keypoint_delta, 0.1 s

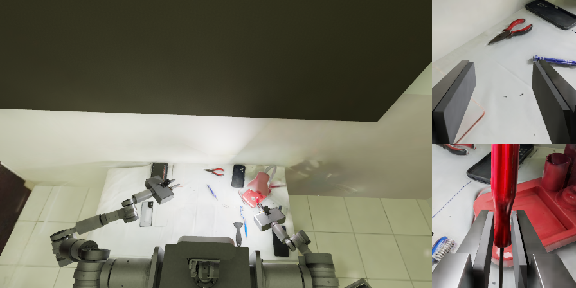R 274 1340 489, -36 43 83, 93 8 36, 9. L -210 1246 584, 65 49 57, 66 0 -75, 32. Camera 1435, 1 82 57, 100 -2 0

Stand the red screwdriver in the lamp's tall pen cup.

R567514498486472503467469500 L500500500497500504503500497
